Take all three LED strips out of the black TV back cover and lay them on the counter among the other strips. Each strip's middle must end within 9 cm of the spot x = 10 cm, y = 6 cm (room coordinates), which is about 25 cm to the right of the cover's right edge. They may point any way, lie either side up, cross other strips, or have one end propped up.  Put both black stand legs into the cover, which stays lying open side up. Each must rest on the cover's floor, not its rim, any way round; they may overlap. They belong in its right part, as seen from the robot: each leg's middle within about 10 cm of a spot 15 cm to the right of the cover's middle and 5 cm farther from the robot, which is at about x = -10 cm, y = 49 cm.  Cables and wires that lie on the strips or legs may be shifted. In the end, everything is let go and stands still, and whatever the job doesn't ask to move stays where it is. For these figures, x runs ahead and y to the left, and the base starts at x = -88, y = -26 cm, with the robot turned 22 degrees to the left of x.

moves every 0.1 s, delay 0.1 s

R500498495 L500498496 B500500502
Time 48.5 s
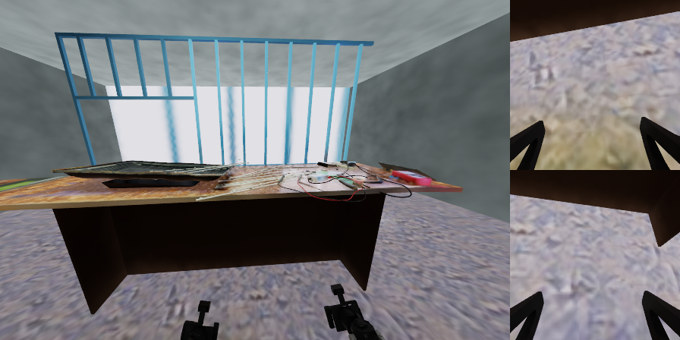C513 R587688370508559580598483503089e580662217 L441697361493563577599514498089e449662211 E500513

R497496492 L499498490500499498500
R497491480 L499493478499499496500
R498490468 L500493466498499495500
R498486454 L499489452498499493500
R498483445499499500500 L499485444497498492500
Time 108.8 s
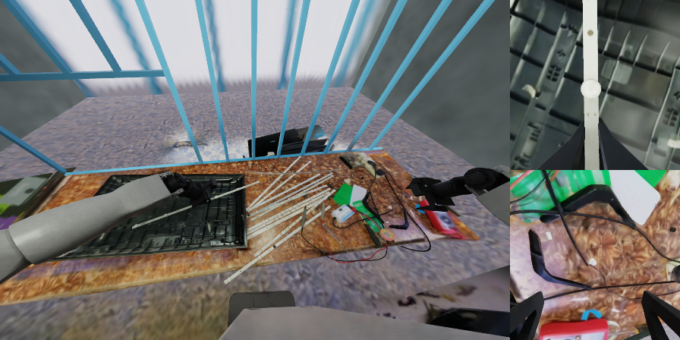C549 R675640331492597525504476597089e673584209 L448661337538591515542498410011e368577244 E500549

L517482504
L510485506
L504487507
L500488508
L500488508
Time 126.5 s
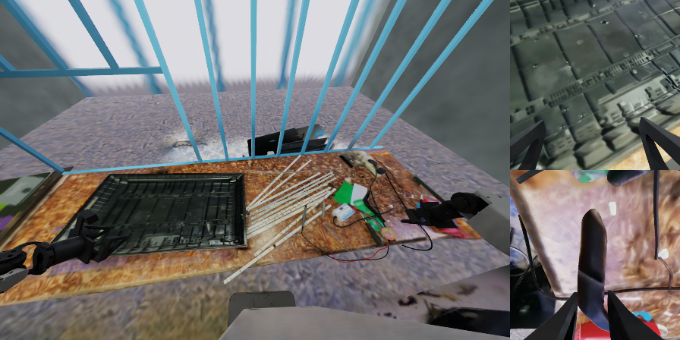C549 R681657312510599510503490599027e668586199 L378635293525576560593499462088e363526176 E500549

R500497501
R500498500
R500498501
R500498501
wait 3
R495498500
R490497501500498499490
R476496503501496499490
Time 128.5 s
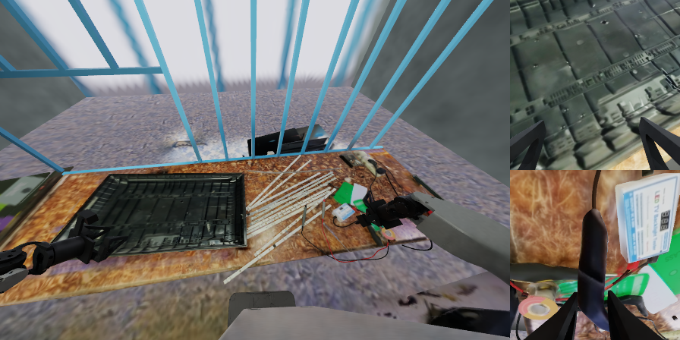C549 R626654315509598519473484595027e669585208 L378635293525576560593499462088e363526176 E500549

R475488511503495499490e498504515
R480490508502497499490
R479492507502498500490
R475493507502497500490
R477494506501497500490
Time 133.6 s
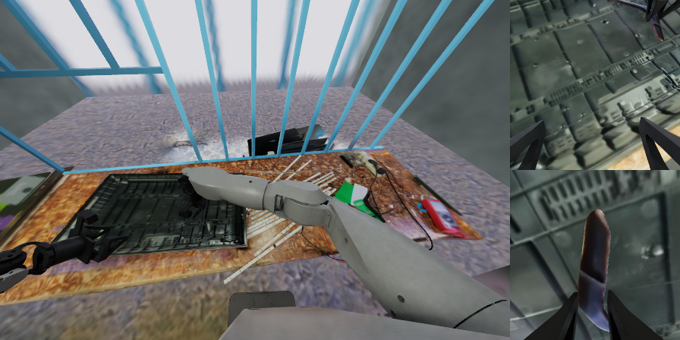C548 R432663335494600493404496527032e536596299 L378631293525576560593499463088e363522176 E500549

R503500499
R502499500
hold
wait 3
R500494499
R500489500
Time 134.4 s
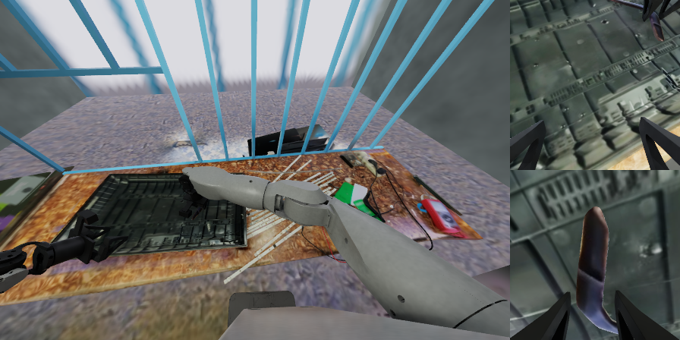C548 R433663335494600492404497527040e537596300 L378631293525576560593499463088e363522176 E500549

R498474500
R496460500
R509449503503501502500
R523444506504502502500e538470525
R548462508504503501500e559474525
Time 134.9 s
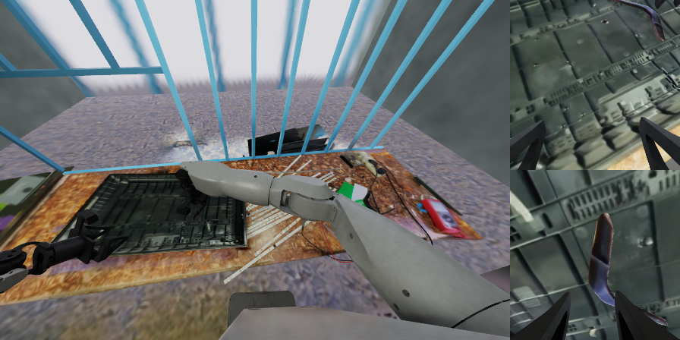C548 R436651333495600492404498527040e543593303 L378631293525576560593499463088e363522176 E500549

R565479514506505499500
R574491510506506500500e577489510
R579499504505506500500e581490505
R583498504506506500500e584488501
R587495505506506500500e587487496
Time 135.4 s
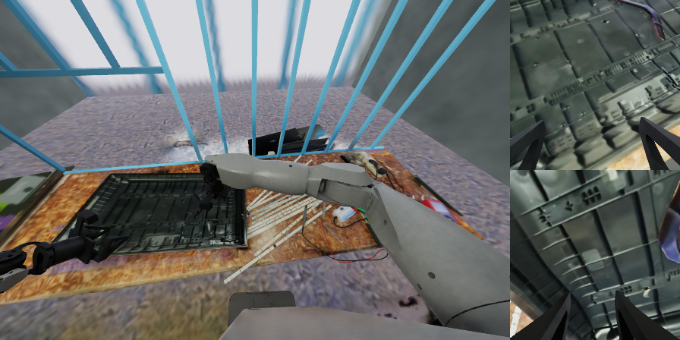C548 R463646336497600498406498533040e570587310 L378631293525576560593499463088e363522176 E500549

R592493507507506500500e591485490
R597493508508507500500e593485484
R601495506508507500500e595485477
R605496505507508500500e597486470
R608496505508508500500e597486463
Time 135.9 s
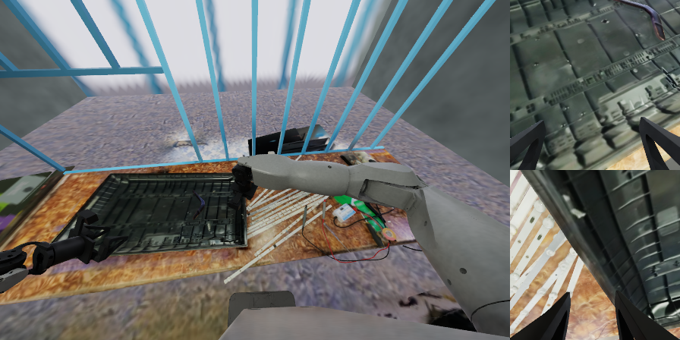C548 R492646339498600505408496539040e597584307 L378631293525576560593499463088e363522176 E500549

R612495505508508500500e598485456
R616496504508509500496e597485448
R619497503508509500500e596485441
R622496503509509500500e595483435
R625498502509509500500e592482428
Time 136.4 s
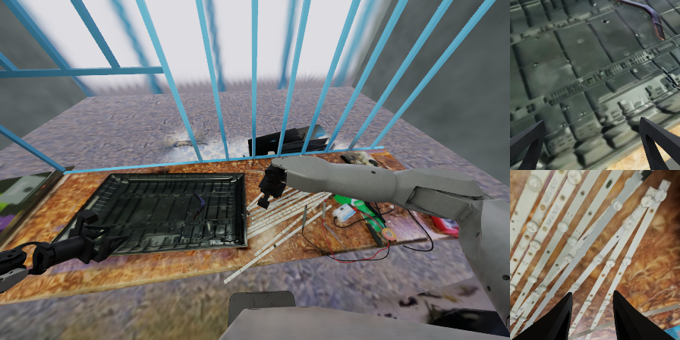C548 R522646343499599513412493546037e623581297 L378631293525576560593499463088e363522176 E500549

R629497502508509500500e589479423
R632496502508509499500e585477420
R635497501507510499500e580474416
R637497501506510499500e575472415
R638497501504510500500e568471415
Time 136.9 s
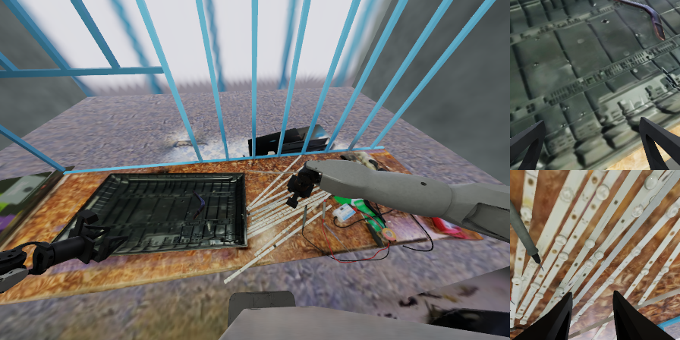C548 R553647346501598519415491553037e645577281 L378631293525576560593499463088e363522176 E500549

R639497501503510500500e561470417
R639496500500510500500e553470421
R637497500498510501500e545470427
R634497500495510501500e536473437
R627497500493510502500e528476448
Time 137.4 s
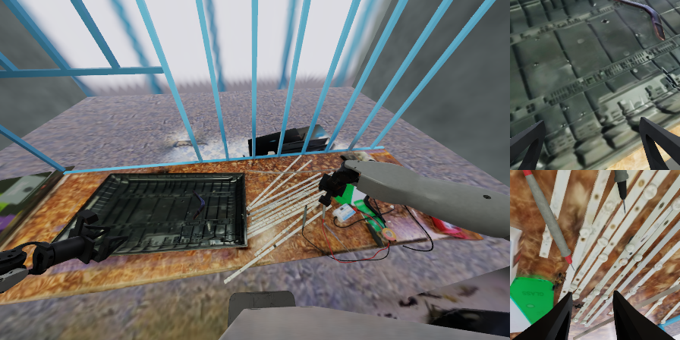C548 R591648348503598520420491559037e661570260 L378631293525576560593499463088e363522176 E500549

R616497501491510502500e519481462
R598497502491509502500e511487477
R571497504493507502500
R550499505494504504500
R538506506495503503500
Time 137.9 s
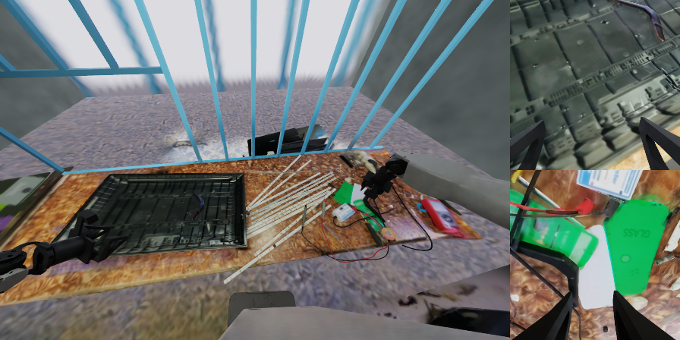C548 R640648348503600504429499571037e669564246 L378631294525576560593499463088e363522176 E500549

R533512507497503502500
R516517506
R505521505
R497516504
R495509504
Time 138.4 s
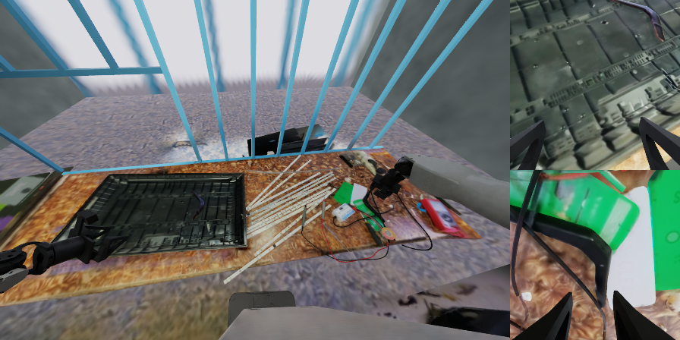C549 R654660348501600498432502574037e668570247 L378635293525576560593499462088e363526176 E500549

R494501505
R495496506
R494496506
R493496506
R493495506
R493495506
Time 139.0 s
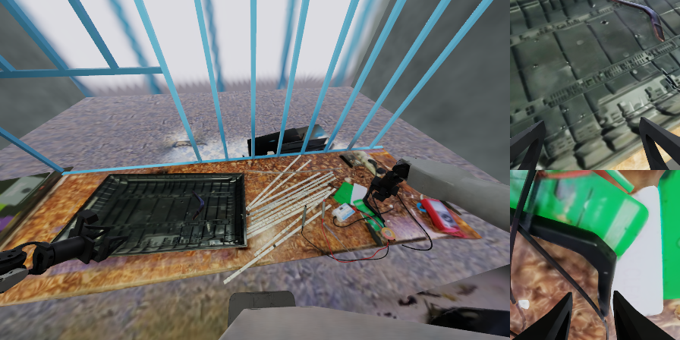C549 R655663348501600498432502573037e667571247 L378635293525576560593499462088e363526176 E500549

R495496505
R497497503
R498498501
R499498500
hold
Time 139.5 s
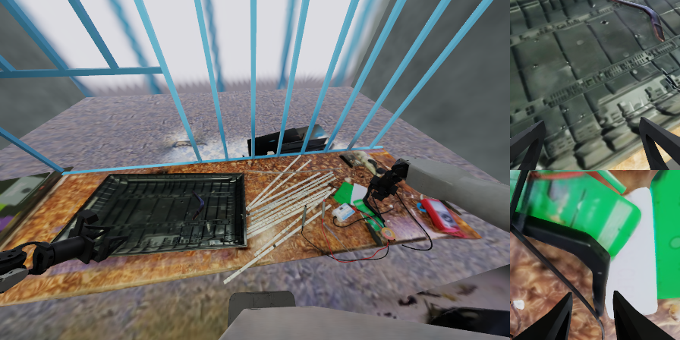C549 R653663349500600498432501573037e667571248 L378635293525576560593499462088e363526176 E500549

R500498500
R500498500
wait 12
R500501501
R500504502
R500506502
R500507502
R500507501
R500508500
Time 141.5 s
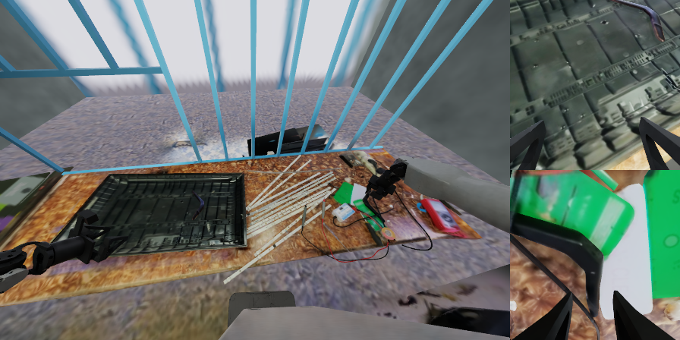C549 R653664350499600500432500573037e666572249 L378635293525576560593499462088e363526176 E500549

R501508500
R500507500
R500507500
R500508500
R500508500500500499500
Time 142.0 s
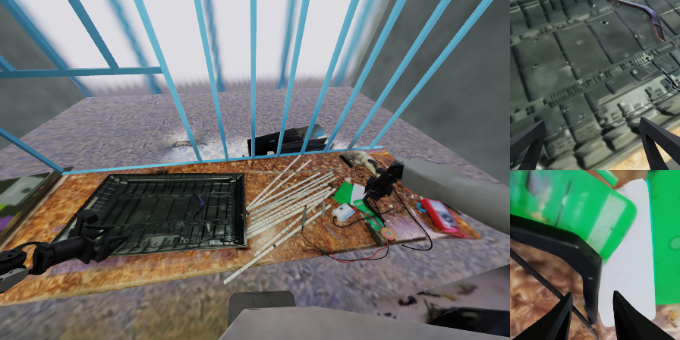C549 R653667351499600500432500573037e666573250 L378635293525576560593499462088e363526176 E500549

R500508499
R500508499
R501508499
R501508499
R500508499
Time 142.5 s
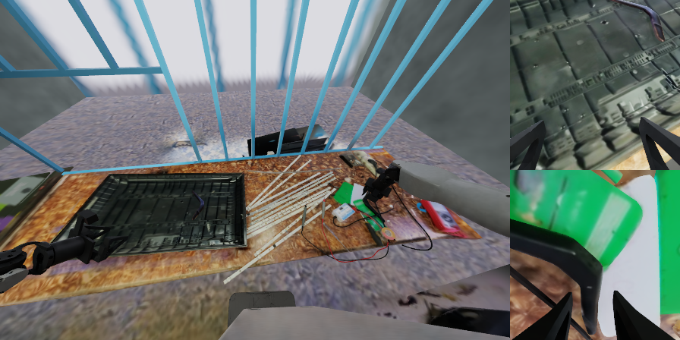C549 R653671351500600500431500573037e665575251 L378635293525576560593499462088e363526176 E500549

R500508498
R500508498
R501508498
R501507499
R501507499
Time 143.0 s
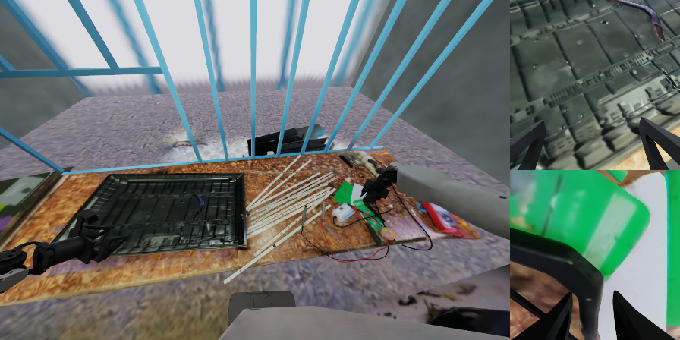C549 R652674351500600500431500573037e664576252 L378635293525576560593499462088e363526176 E500549

R500500500
R500500500500500500500
hold
hold
R500500499500500500464
R500500499500500500464
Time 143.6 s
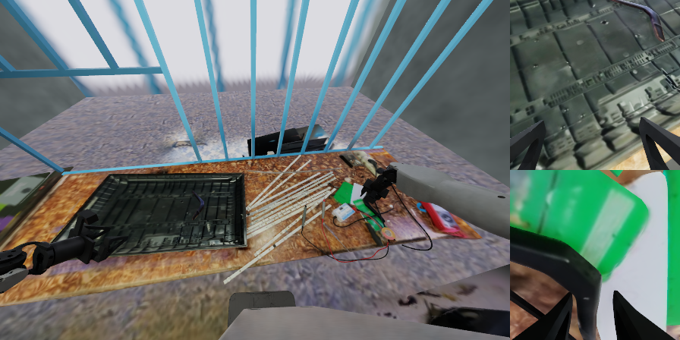C549 R652674352499600501432499573029e664576252 L378635293525576560593499462088e363526176 E500549

R501500498499500500479
R501500498499500500480
R500500499500500500480
hold
R498496502
R497493504501500500490
R491489514503500502490
R487485524505501504490
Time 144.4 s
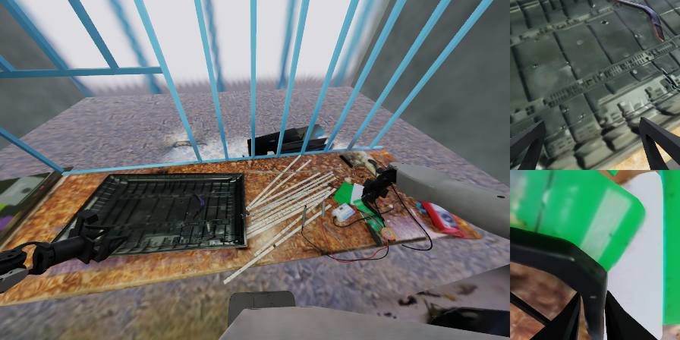C549 R652674352499600501432499573022e664576253 L378635293525576560593499462088e363526176 E500549

R482484529507500504490
R480483533508500505490
R482482533508500504490
R483483532508500504490
R487475525505500498490
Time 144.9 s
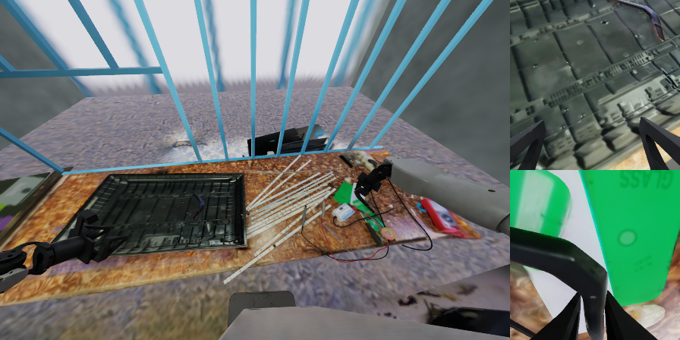C549 R644670363493599510432488572022e662577257 L378635293525576560593499462088e363526176 E500549

R491468518503501493490
R494466513502500492490
R496469510501500493490
R500478505500500494490
R499484505501500497490
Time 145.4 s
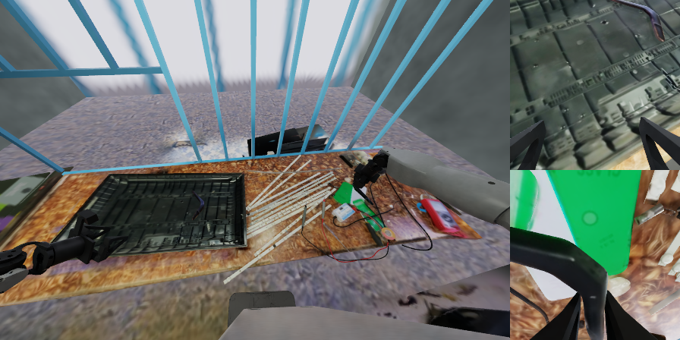C549 R641660369503599512432494573022e661575260 L378635293525576560593499462088e363526176 E500549

R499489504
R500492504
R500493503
R500493503
R500493504
R500493504
R500495503
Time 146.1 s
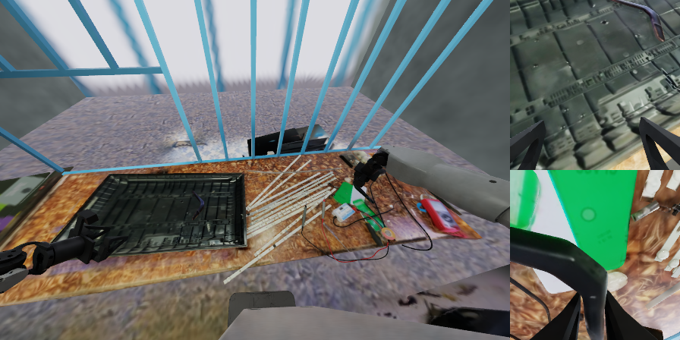C549 R641658369505599512431495573022e661575260 L378635293525576560593499462088e363526176 E500549

R500496501
R500497501
R500498501
R500498501
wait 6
R494498499
R489497499501500500490
R475496498502500500490
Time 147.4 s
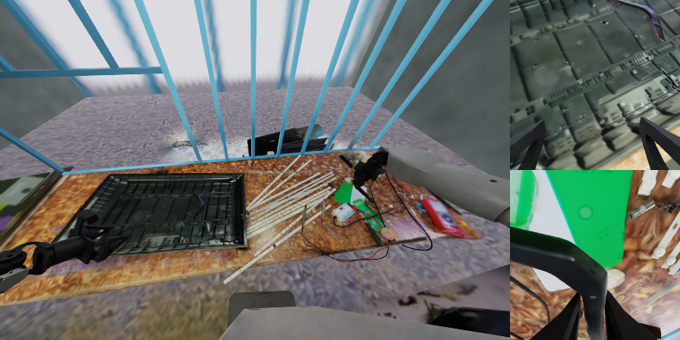C549 R640657370505599513432494573022e661575260 L378635293525576560593499462088e363526176 E500549

R464495498503499500490
R448494496504498501490
R438493495504498501490
R430493494504497501490
R426494495505497501490
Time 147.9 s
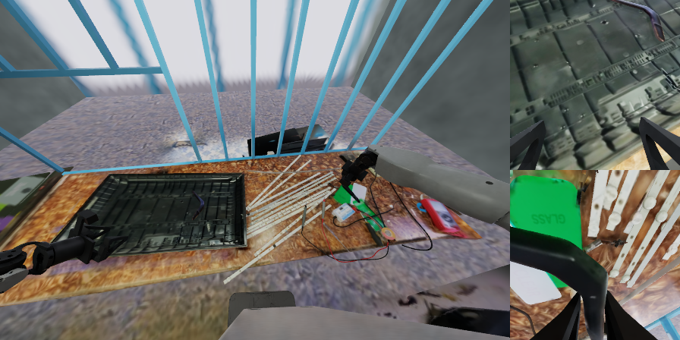C549 R619653369505598520431489572022e660575261 L378635293525576560593499462088e363526176 E500549

R426494494503497502490
R427495493502497502490e482518519
R426496494501497502490e478521522
R425500492499497502490
R424504489497497501490
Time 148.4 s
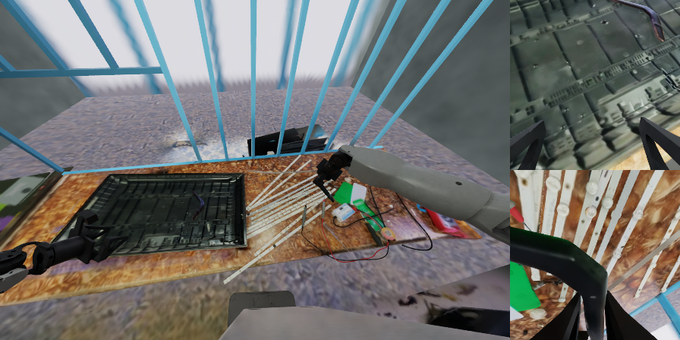C549 R584648367503596527429483569022e652582270 L378635293525576560593499462088e363526176 E500549

R423500493497497501490
R423498494496497502490
R423496495496497502490
R424496495496498502490
R425496495495498502490e451514532
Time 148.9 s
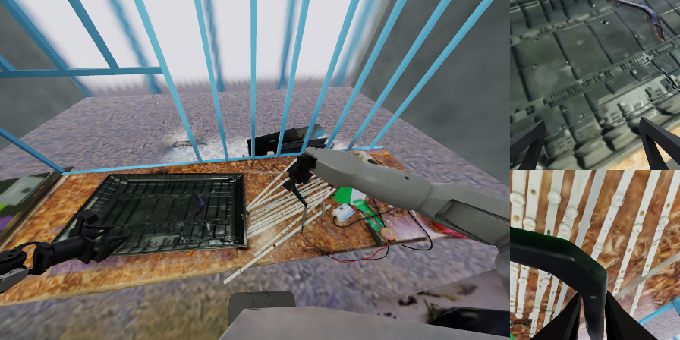C549 R549650362501598520427487567022e634589285 L378635293525576560593499462088e363526176 E500549

R425497494495497502490e448513531
R423498494494497502490
R422498493494498502490
R420497493494498502490
R418496493494497502490e435496528
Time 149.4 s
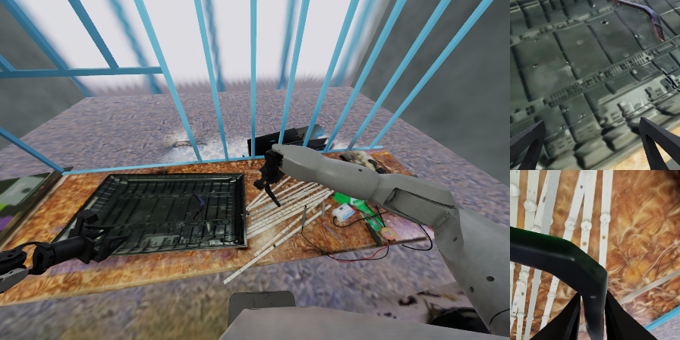C549 R516649360499599511426491567022e610594298 L378635293525576560593499462088e363526176 E500549

R415496492494497502490e432492527
R414494493494497501490e427491524
R412493493494498501490e422491520
R409494492493498501490e417490516
R405495491493497502490e411489511
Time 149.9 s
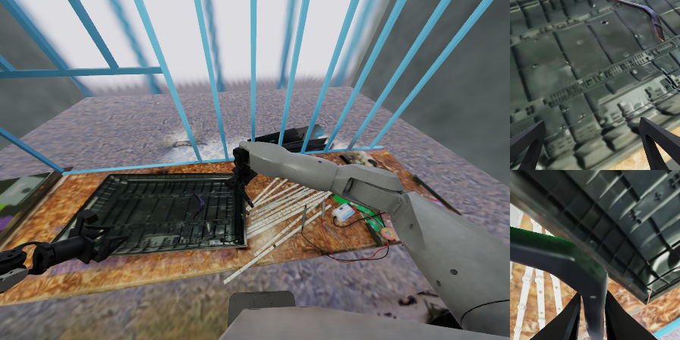C549 R485648357496600503424496565022e584593307 L378635293525576560593499462088e363526176 E500549

R403502489493497502490e407491505
R401507489493497502490e401491499
R414522489494497501490e410497492
R426536490495498501490e418503486
R445544491496498500490e435508484
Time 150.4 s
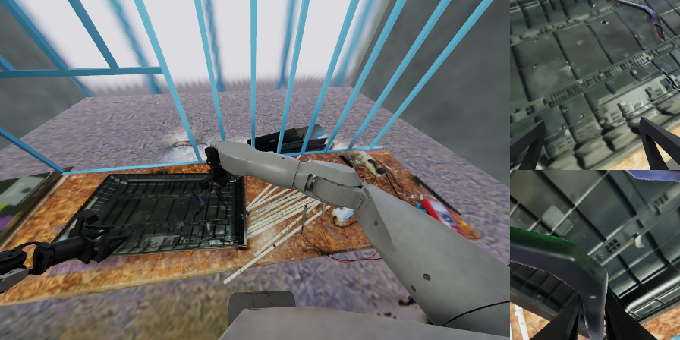C549 R457651355495600495423500564022e557592308 L378635293525576560593499462088e363526176 E500549

R463546491e452512483
R479539490e471512486
R492529490
R501517497
R503509502
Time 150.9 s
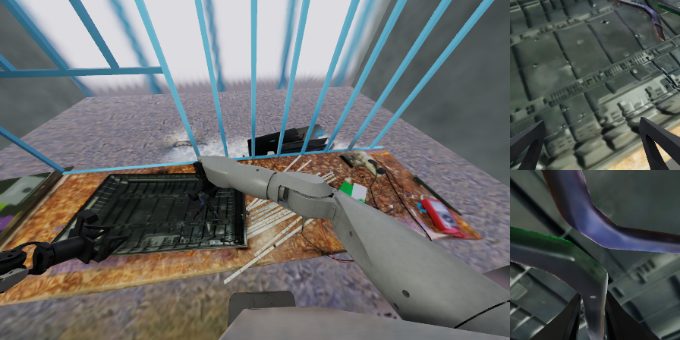C548 R444664352496600492421502562022e539592303 L378631293525576560593499463088e363522176 E500549

R500503501
R500502498
R500501499500500500515
R500501499500500500515
R500501499500500500514
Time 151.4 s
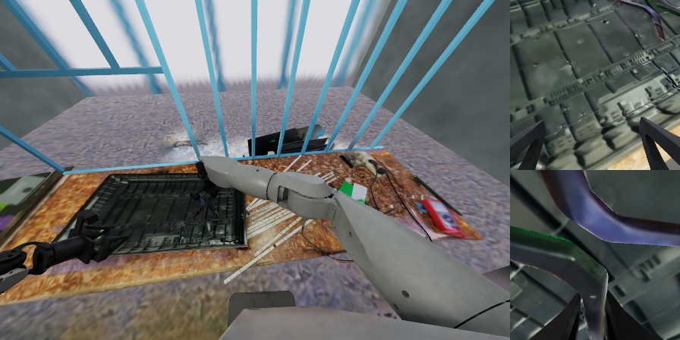C548 R444665353495600492422501563027e539592303 L378631293525576560593499463088e363522176 E500549

R501501498
hold
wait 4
R500494500
R500488500
R500474501
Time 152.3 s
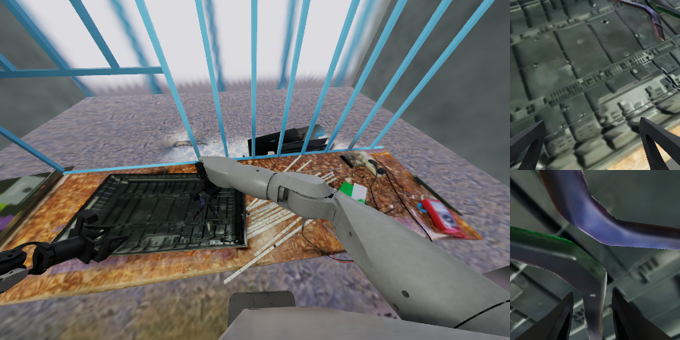C548 R444664352495600492422501562035e540592303 L378631293525576560593499463088e363522176 E500549

R502463502
R512449497504501503513
R522443490507501506513
R538451480509500508526e578487516
R549457475511501509520e587490510
